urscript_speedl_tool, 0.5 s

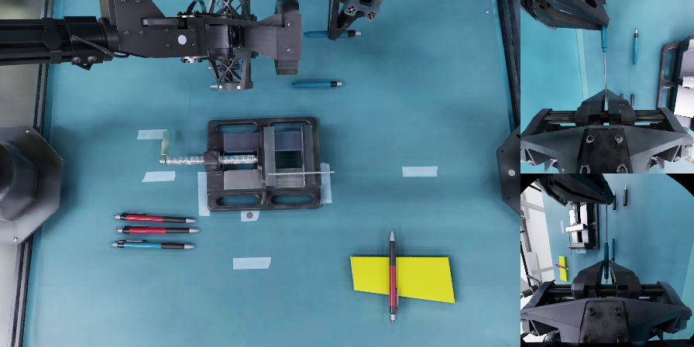R 93 657 379, -32 82 -48, -1 50 86, 9. L -37 668 373, 32 83 46, -1 49 -87, 0. Camera 782, -4 98 22, 100 4 0

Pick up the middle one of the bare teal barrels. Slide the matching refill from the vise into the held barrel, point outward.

speedl(in_tool([0.000, 0.000, 0.000, 0.00, 0.00, 0.00]), a=5) # right
rq_move(255) # right
speedl(in_tool([0.019, 0.000, 0.007, 0.00, 0.00, 0.00]), a=5) # left
rq_move(255) # left
